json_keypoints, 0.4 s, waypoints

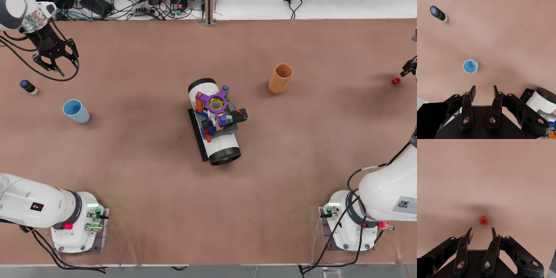R 579 -892 93, 0 0 -100, 20 -98 0, 49. L 461 512 296, -18 -9 -98, 55 -84 -2, 46. Camera -87 14 1038, 35 0 -94, -1 -100 0
{"right": {"points": [579.0, -891.6, 213.0, 571.8, -857.9, 93.0, 585.7, -925.4, 93.0]}, "left": {"points": [483.2, 523.1, 413.3, 479.5, 484.3, 295.0, 443.2, 539.8, 296.6]}}

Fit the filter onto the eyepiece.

{"right": {"points": [587.8, -889.4, 205.2, 580.9, -855.5, 85.3, 594.8, -922.6, 85.1]}, "left": {"points": [493.6, 582.9, 391.6, 493.2, 546.7, 272.4, 455.5, 601.5, 274.5]}}
